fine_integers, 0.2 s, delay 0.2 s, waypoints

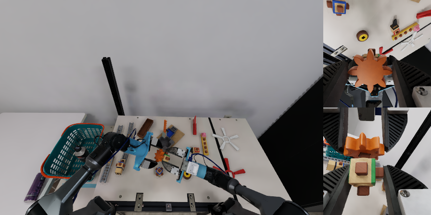R 198 -1 218, 38 93 -1, 84 -34 42, 43. L 193 39 245, 15 -63 -76, 84 -32 43, 60. Camera -87 36 853, 70 -2 -71, 1 -100 3
19764,-90,21820,-13325,-13958,-17747,4277,19311,3901,24483,21096,12613,-2636,5976

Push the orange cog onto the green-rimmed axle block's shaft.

19738,-78,21870,-13265,-13915,-17760,0,19272,3760,24111,21134,12719,-2762,1885
